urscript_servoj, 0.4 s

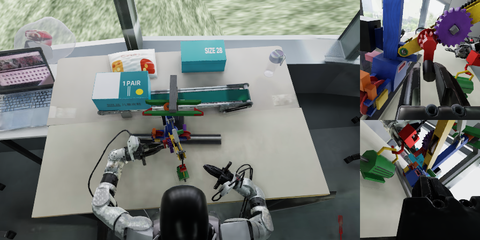R joints -16 -35 14 32 -11 -79 12, 249 -86 91, 47 86 20, 48 -44 76, 0. L joints -50 58 -55 33 -80 -14 -70, 326 96 119, 24 -97 -1, -95 -24 19, 15. Camera -30 8 1063, 45 0 -90, -3 -100 -2
servoj([-0.2735, -0.6136, 0.2434, 0.5591, -0.1895, -1.3805, 0.2065]) # right
rq_move(255) # right
servoj([-0.8747, 1.0134, -0.9571, 0.5814, -1.3974, -0.2432, -1.2153]) # left
rq_move(207) # left

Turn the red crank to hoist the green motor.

servoj([-0.9743, 0.9698, -0.9471, 0.7316, -1.4033, -0.1817, -1.2721]) # left
rq_move(255) # left
